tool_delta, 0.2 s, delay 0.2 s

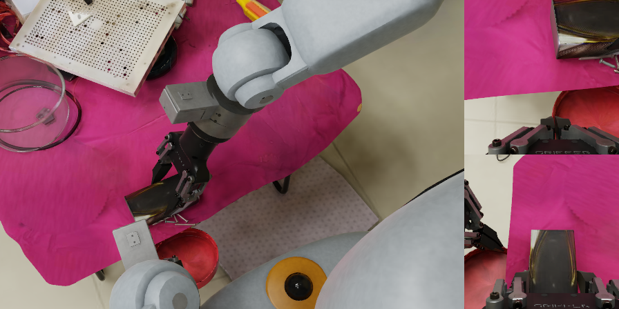R -110 825 387, -45 87 -22, -45 -1 89, 51. L -127 895 291, -14 90 42, 93 -3 36, 3. Camera 850, 0 87 49, 100 0 0

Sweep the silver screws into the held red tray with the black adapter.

R499470500501500500458 L500500500500500500497
